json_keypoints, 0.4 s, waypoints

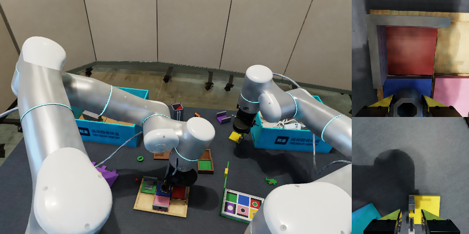R 882 -294 82, 12 -6 -99, 46 89 0, 26. L 571 53 31, 2 26 -97, -100 8 0, 34. Camera 15 -3 911, 75 3 -66, 7 -100 4
{"right": {"points": [867.4, -286.9, 200.5, 870.9, -314.1, 81.4, 892.1, -273.8, 81.6]}, "left": {"points": [568.3, 22.3, 146.9, 543.8, 55.3, 31.1, 597.5, 51.2, 31.0]}}

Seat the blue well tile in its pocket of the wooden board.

{"right": {"points": [867.3, -287.3, 193.6, 870.8, -314.1, 74.6, 891.8, -274.1, 74.8]}, "left": {"points": [568.2, 22.5, 146.7, 536.1, 56.1, 30.8, 604.8, 50.8, 30.8]}}
